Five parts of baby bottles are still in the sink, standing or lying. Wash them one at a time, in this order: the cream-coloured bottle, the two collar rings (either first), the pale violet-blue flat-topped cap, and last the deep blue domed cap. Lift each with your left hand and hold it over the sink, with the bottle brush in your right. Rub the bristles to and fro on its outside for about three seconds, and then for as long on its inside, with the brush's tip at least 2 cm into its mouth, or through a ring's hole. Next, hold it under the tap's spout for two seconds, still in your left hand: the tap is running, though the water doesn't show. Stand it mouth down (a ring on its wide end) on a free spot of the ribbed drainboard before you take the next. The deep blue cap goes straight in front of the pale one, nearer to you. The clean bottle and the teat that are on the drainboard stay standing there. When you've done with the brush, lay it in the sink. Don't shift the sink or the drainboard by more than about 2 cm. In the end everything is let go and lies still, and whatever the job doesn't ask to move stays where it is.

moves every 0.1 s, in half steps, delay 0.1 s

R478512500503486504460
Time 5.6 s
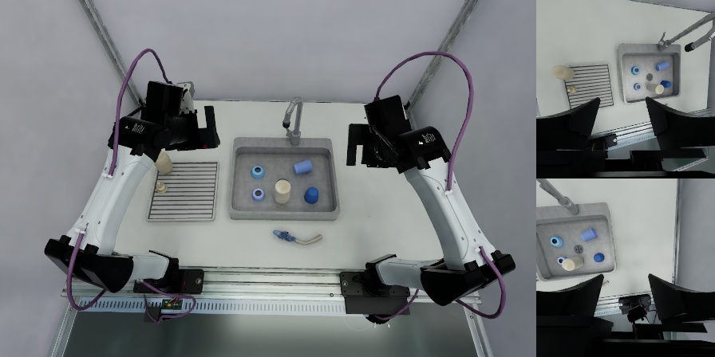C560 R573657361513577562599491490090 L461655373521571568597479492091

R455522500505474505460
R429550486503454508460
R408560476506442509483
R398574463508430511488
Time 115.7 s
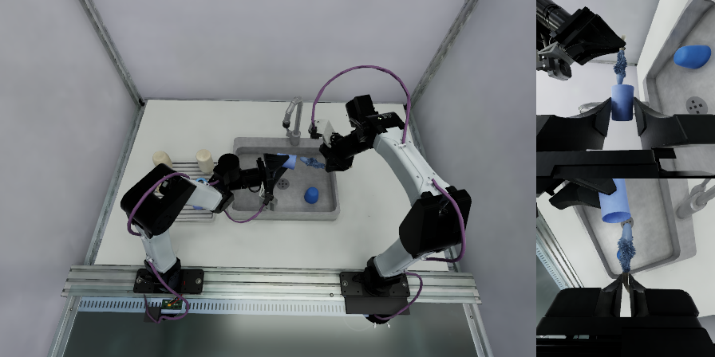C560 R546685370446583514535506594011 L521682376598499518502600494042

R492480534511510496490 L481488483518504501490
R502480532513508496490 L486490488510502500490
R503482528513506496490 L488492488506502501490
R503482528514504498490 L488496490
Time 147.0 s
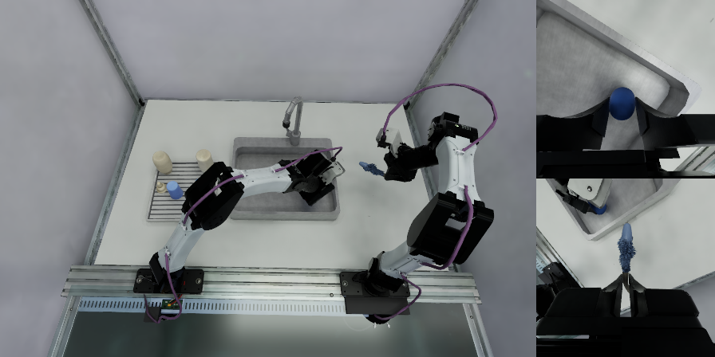C560 R593686364450582527549501587011 L545723368550581530550501413048

L528382507490470445490
L506370499483464426490
L491366495478460412490
R472494527515500505490 L473376499473460403490
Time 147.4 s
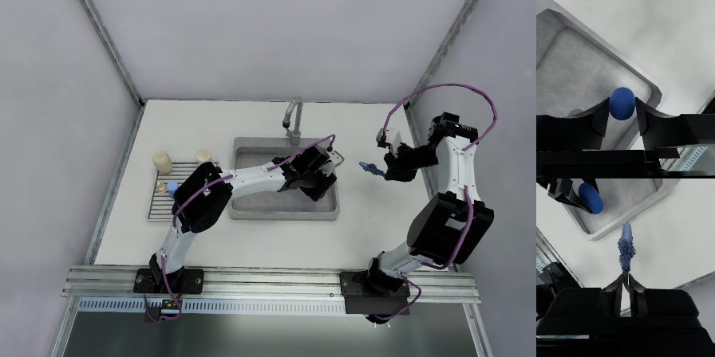C560 R593686364450582527549501587011 L547711366561572533559486421048

R447490554529502513490 L468384504470464398490
R400498564534498522490 L463392498465474394490
R362500569538492532490 L461392489463486393490
R340512563528490534490 L450402493460498397490
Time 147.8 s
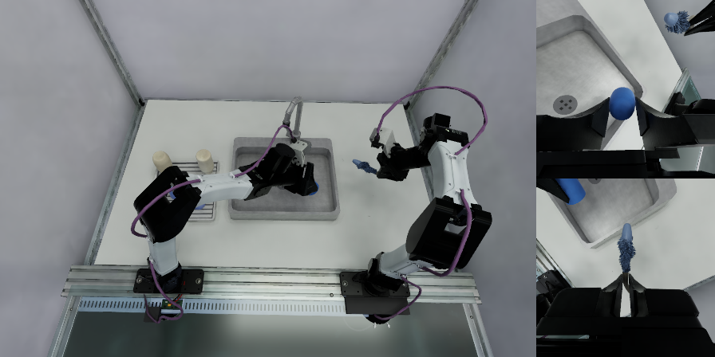C560 R583689368445577533547496588011 L538700364581545538559444442048

R334520560520492535490 L440410496459506404490
R338522549509494529490 L431430522461510418490
R343520540504494524490 L425450538463510431490
R372504535503494518490 L439470543473510450490
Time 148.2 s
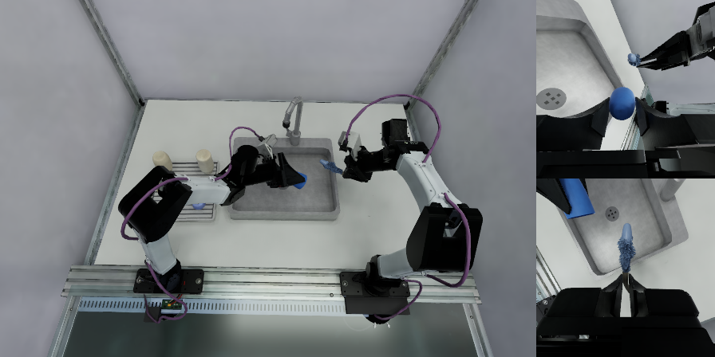C560 R561694371435570530540498591011 L529692368591522536536417458048

R400498532504496513490 L447498536478508465490
R446498528503502508490 L469508510486510480490
R474496527505506505490 L484504493496510487490
R490498524505506503490 L494502487501508492490
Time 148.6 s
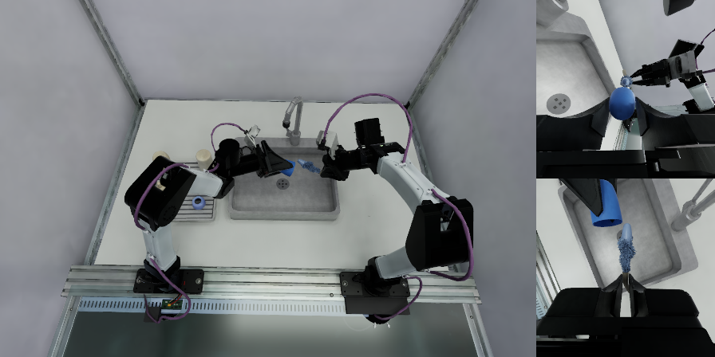C560 R546694372430566527536501593011 L522690375594509534521407469048

R494500521504504501490 L494504489501506496490
R495502519 L492512491
R495502517 L492516491
R497502515 L491516494
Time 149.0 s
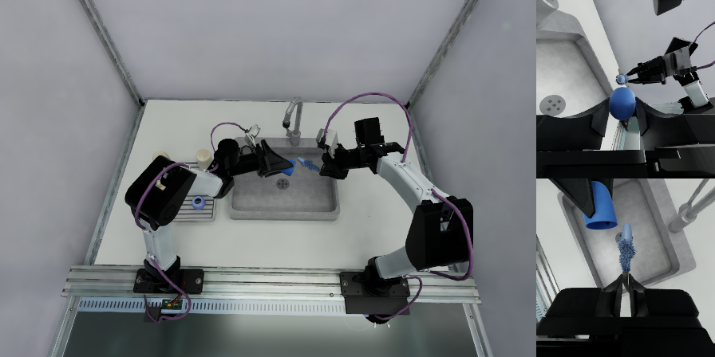C560 R546694374429565528537500593011 L523688374595507532517407467048

R498500511 L491516497
R497498507 L494510501
R498498502 L496502503
hold
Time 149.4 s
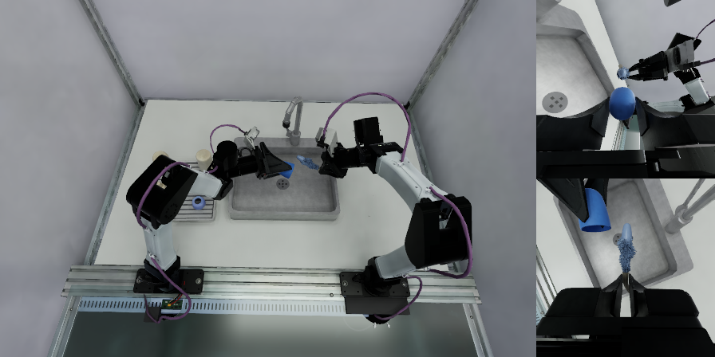C560 R545695375430565529538499593011 L522690374595507531518407468048

hold
hold
R469494499500490500490
R439490501502482500490
R427486503502478502490
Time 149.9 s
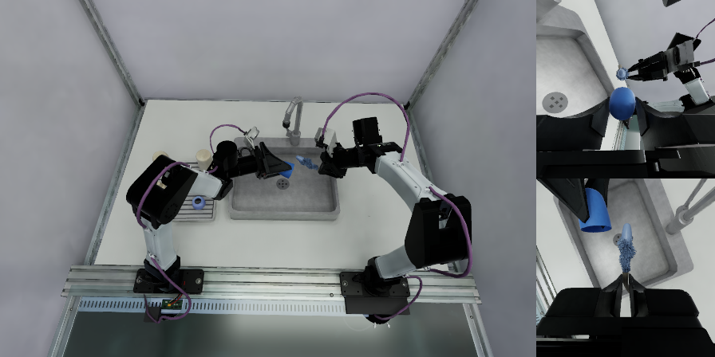C560 R544695375429565528536499593011 L522690374595507531518407468048

R432480508504480501490
R442476516507484503490
R438474517505484503490 L501498504
R461482509503490504490 L501498506
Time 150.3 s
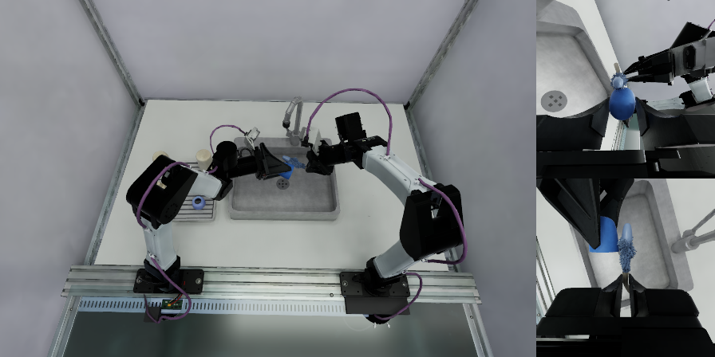C560 R532694377427565522526497597011 L522690373595507529517407468048

R487488498 L501498506
R527498483496506503490 L501498506
R552504473494512503490 L501498506
R548504471494510501490 L501498506
